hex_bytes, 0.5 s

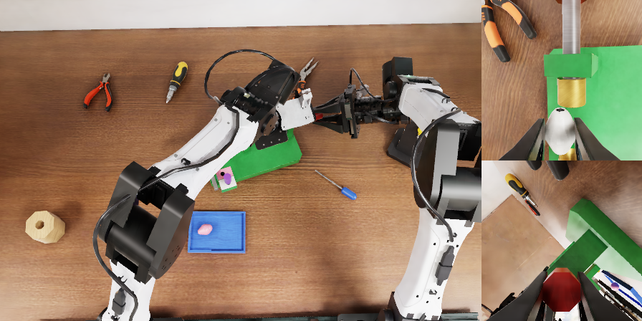R 165 800 416, -91 40 10, 24 70 -67, 22. L 61 784 387, 20 91 37, 30 31 -90, 21. Camera 883, 0 93 36, 100 1 0

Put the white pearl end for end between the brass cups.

800800800800800800E947F37F47F88017F37EEEC0
